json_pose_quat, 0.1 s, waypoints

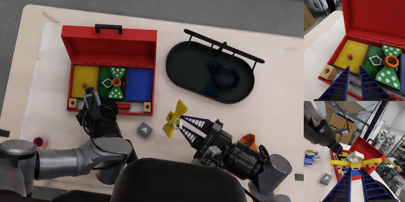R 286 -49 167, 40 92 0, 82 -35 46, 22. L 345 229 48, 72 42 -56, 46 -88 -8, 25. Camera 137 10 1222, 18 2 -98, 14 -99 0
{"right": {"position": [0.286, -0.049, 0.167], "rotation": [0.239, -0.482, -0.517, -0.666], "gripper": 0.022}, "left": {"position": [0.345, 0.229, 0.048], "rotation": [0.146, -0.861, -0.192, -0.448], "gripper": 0.025}}

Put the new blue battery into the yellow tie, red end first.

{"right": {"position": [0.289, -0.044, 0.168], "rotation": [0.248, -0.506, -0.488, -0.666], "gripper": 0.000}, "left": {"position": [0.345, 0.236, 0.041], "rotation": [0.146, -0.841, -0.235, -0.465], "gripper": 0.024}}
